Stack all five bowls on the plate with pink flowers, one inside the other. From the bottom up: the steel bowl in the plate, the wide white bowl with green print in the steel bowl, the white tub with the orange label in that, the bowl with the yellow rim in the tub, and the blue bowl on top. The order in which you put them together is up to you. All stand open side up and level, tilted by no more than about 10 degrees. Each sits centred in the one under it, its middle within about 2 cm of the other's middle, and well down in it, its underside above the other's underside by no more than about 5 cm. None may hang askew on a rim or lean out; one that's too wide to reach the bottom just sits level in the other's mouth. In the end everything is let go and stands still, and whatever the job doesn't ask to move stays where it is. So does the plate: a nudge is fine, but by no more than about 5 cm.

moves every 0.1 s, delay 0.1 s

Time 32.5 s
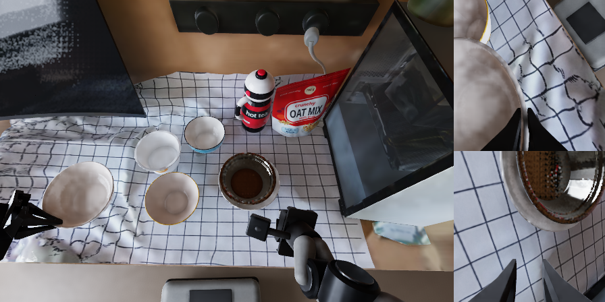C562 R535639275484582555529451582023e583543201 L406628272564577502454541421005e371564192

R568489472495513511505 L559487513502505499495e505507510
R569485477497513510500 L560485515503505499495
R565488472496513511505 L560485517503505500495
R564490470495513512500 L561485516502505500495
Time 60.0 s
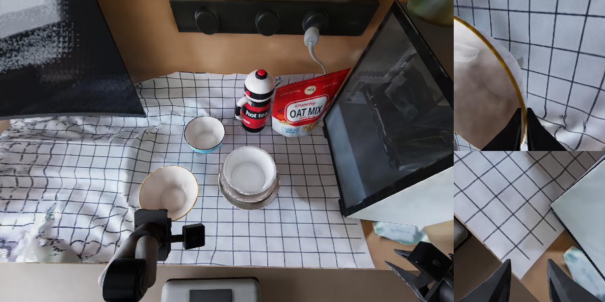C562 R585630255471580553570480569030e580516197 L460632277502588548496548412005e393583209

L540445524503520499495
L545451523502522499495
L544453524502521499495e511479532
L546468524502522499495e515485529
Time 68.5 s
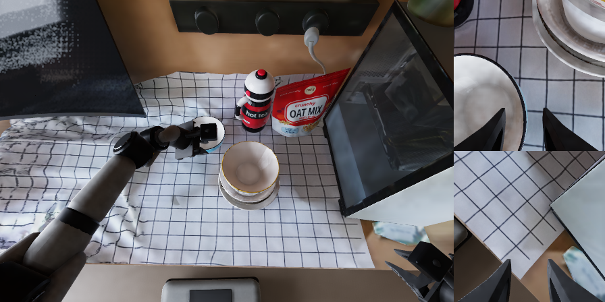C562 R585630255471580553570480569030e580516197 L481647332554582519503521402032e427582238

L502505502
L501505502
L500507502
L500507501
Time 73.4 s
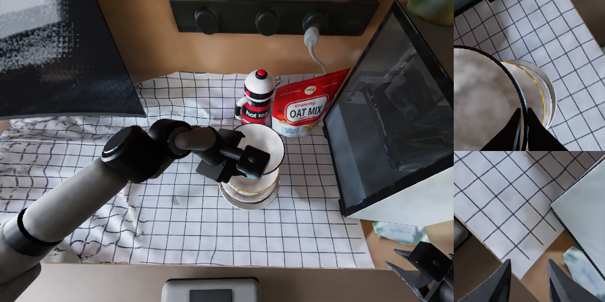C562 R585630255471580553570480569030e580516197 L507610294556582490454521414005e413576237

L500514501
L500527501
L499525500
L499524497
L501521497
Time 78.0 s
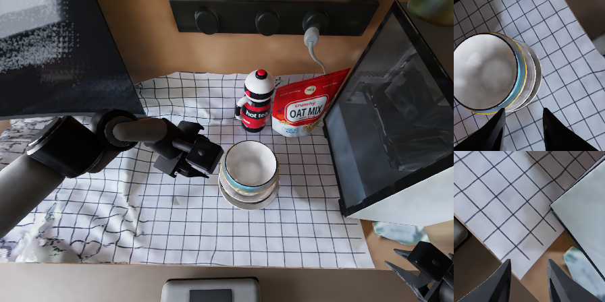C562 R585630255471580553570480569030e579516197 L489603294557582490453522414032e398569232

hold
hold
hold
hold
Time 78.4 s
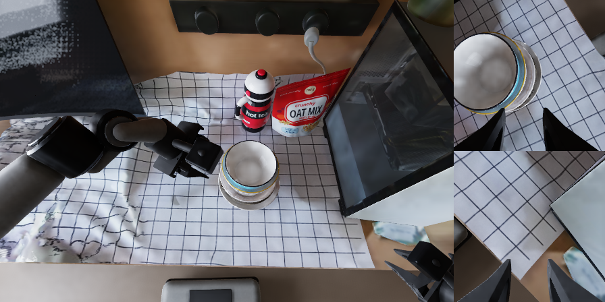C562 R585630255471580553570480569030e579516197 L489603294557582490453522414032e398569232

hold
hold
hold
hold
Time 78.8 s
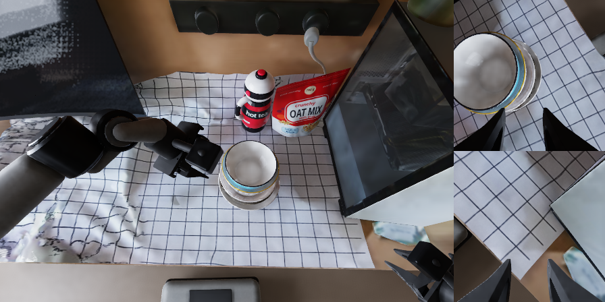C562 R585630255471580553570480569030e579516197 L489603294557582490453522414032e398569232

hold
hold
hold
hold
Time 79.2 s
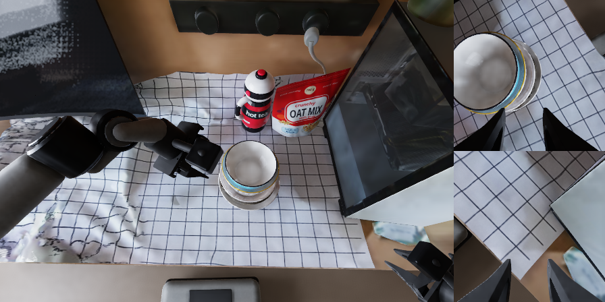C562 R585630255471580553570480569030e579516197 L489603294557582490453522414032e398569232

done
